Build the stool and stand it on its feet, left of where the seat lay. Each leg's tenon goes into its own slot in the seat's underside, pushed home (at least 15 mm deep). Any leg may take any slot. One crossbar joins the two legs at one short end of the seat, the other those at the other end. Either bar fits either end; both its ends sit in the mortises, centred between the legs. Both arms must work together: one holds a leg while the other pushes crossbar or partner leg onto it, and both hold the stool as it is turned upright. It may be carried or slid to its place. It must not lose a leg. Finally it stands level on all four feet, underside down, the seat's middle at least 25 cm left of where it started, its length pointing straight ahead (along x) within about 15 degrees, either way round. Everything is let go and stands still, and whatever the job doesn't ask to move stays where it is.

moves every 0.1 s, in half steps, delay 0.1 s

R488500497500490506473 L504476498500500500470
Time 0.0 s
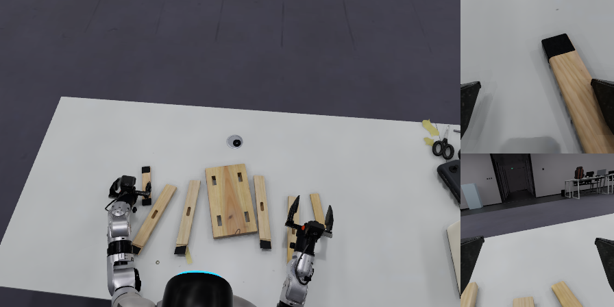C560 R562722338530489595595514471085e529738252 L422753373505555583598512486086e432727288

R476498491501482512473 L508452494498500498471
R459496488501470520483 L527444479496500494482
R455494484503466524500 L544450464491500488500
R457494484503466524500 L560472453491498486500
R461494486503468522500 L567488448489498485500
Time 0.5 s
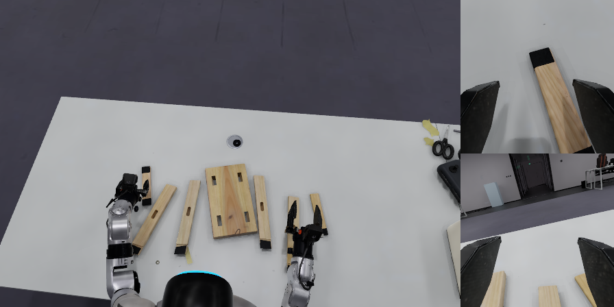C560 R556722336515491598596525487059e530737249 L427745369507557582599509486057e432728286

R467494488503472518500 L563502451489498485500
R469494488503474518500 L562502453489500489500
R467496486501474518500 L563506451487500491500
R467496488501474518500 L565506450488500493500
R467496486501474518500 L569510450486502497500
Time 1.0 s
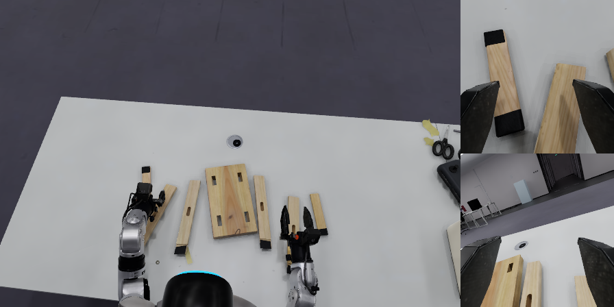C560 R548722335496490599592537508058e531736246 L441745360512562578599498486057e439732283

R469496486503474520500 L569512450484504503500
R469496486501476518500 L568514452484504505500
R467496486501474520500 L567514450482502507500
R465498484501470522500 L568514452484502509500
R471496485501474518500 L558512459486504507500
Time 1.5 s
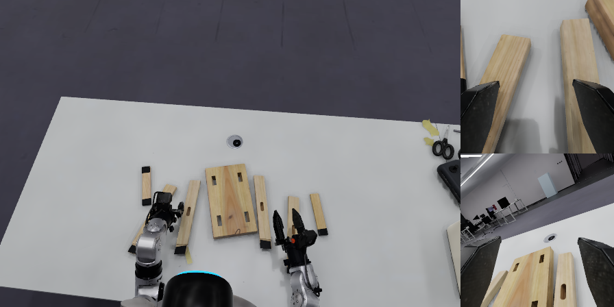C560 R540722333478487597583549526058e533736245 L455746351511569572599498487057e448735282

R469498486501472520500 L554510465486508503500e492498504
R463498482501468524500 L554508469486510497500
R457498480501464528500 L539508478492506496500
R453496478501462528500 L523504489496506498500
R451496479501460528500 L512504495
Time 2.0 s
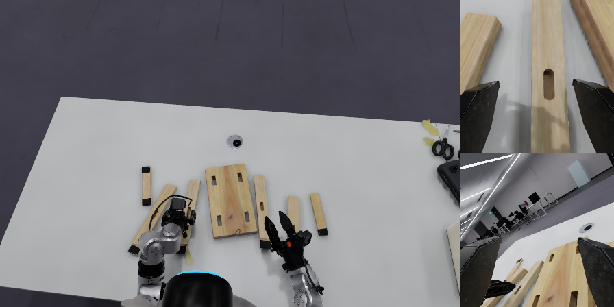C560 R531722331459481589567560544058e535735245 L464747345510574567599500485057e449735282

R449494481501460528500 L510506495
R451494481501460528500 L510504495e480498501
R451494479501460528500 L510504495e476496501
R453494478501462528500 L514504495496504496500
R459494480501466526500 L516504495496502494500
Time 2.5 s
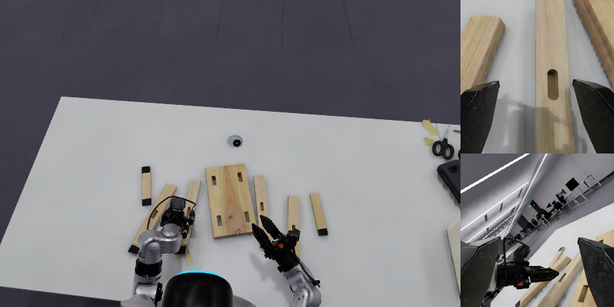C560 R519722328440470574539570560058e537735247 L463747345509574567599502485057e446734282

R469494486501474520500 L510504495
R475494487501478518500 L506504496e476496501
R479494489501482514500 L508504496e468494502
R481494491501482514500 L512506495
R484494493501484512500 L518504495498504494500
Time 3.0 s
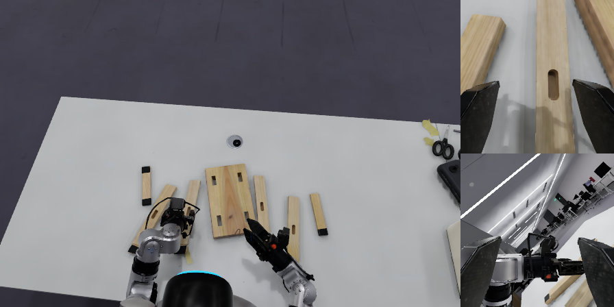C560 R511722325432462562519573566058e537736249 L463747345509574567599502485057e443734282

R488494493501488512500 L508504496
R488496493501488510500 L506502496
R488494493501488512500 L506504496e480492503
R492494494501490510500 L506504496e476492503
R498494496500494506500 L508504496
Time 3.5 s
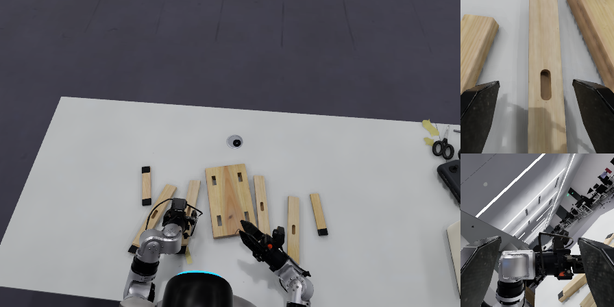C560 R507721324428458556509574567058e537736251 L464747345510574567599501485057e441733283

R500494498 L512504495
R502494500 L504504498
R502494500 L502504498
R502494500 L504504498
R502496500 L504504498
R502494500 L504504498
R502494500 L504502498
R502494500 L502502498
R502494500 L504502498
R502494500 L504504498
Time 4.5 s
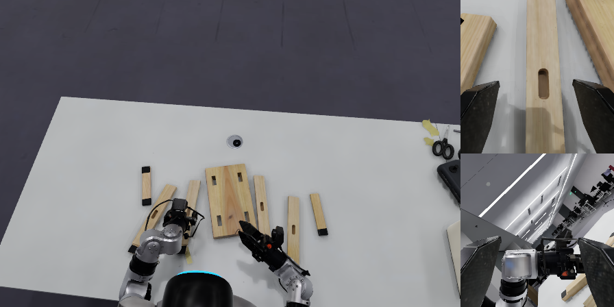C560 R507721324428457555507574567058e537736251 L465747345511574567599500484057e439732283

R502496500 L502502498
L502502498
L502504498
L502504498
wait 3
L507514514
L514524531
L509520528
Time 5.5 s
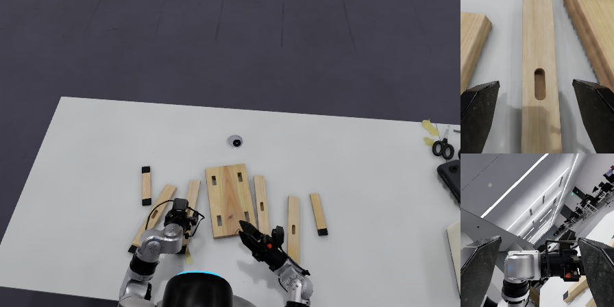C560 R507721324428456554506574567058e537736252 L466749346512574566599499483057e439732283

L507520528
L509518526
L510520530500500502500
L507516524
L505514520
